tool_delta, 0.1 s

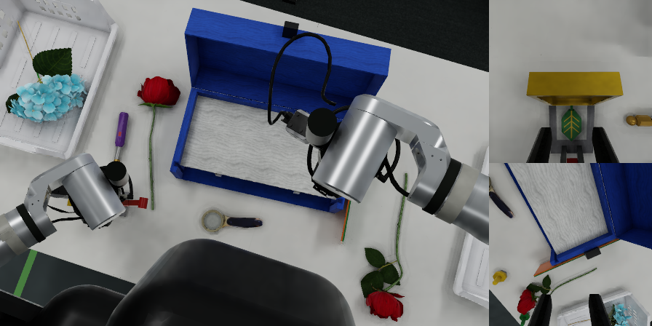R 168 794 154, 9 99 11, 55 -14 82, 38. L -310 1021 119, -20 98 3, 13 -1 99, 42. Camera 1071, 0 98 19, 100 0 0

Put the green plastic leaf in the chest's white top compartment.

R500500500500500500499 L499499512500500500501
